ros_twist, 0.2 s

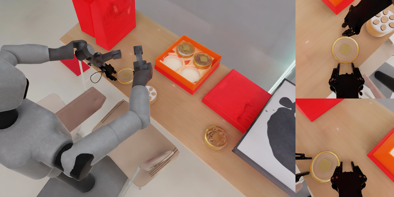R 654 -79 20, 45 31 -84, 57 -82 0, 34. L 564 51 21, 28 -39 -88, -82 -57 0, 46. Camera -52 -515 1096, 45 25 -86, 47 -88 0

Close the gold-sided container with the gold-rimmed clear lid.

right_twist: {linear: {x: -0.009, y: 0.008, z: -0.008}, angular: {x: 0.00, y: 0.00, z: 0.00}}
right_gripper: {position: 0.033}
left_twist: {linear: {x: 0.007, y: -0.010, z: -0.007}, angular: {x: 0.00, y: 0.00, z: 0.00}}
left_gripper: {position: 0.046}
